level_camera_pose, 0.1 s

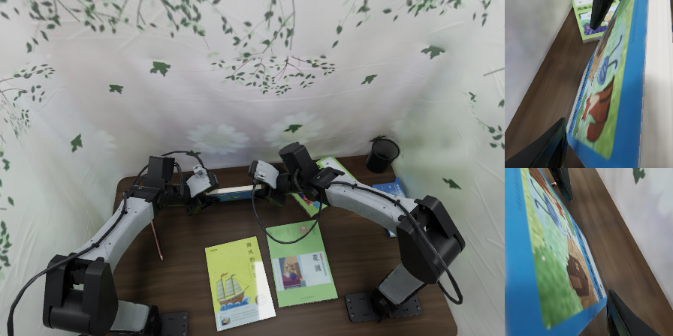R -5 775 414, -75 63 21, 20 -9 98, 37. L -132 775 398, 70 63 33, 37 7 -93, 38. Camera 919, -2 85 53, 100 2 0
R499694354425563521520491598037 L467694350570563533537507407038

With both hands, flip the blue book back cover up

R497692355422561517510485598032 L467692352573561532529515405033
